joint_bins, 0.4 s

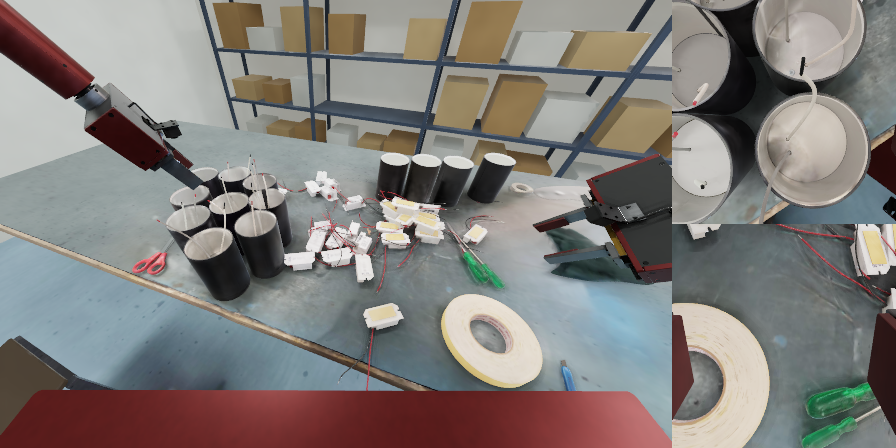R joints 65 27 -42 -114 134 59 -45, 361 -364 269, 31 56 -77, 95 -18 25, 56. L joints -49 49 13 -105 -124 75 -10, 483 284 329, 28 -34 -90, -80 -60 -3, 69. Torso joints 515. Base. Head 0 42. Camera 92 1 548, 74 0 -67, 0 -100 1

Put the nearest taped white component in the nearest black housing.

105 148 134 140 132 118 121 154 130 138 125 114 129 112 113 186 128 128 128 128 128 128
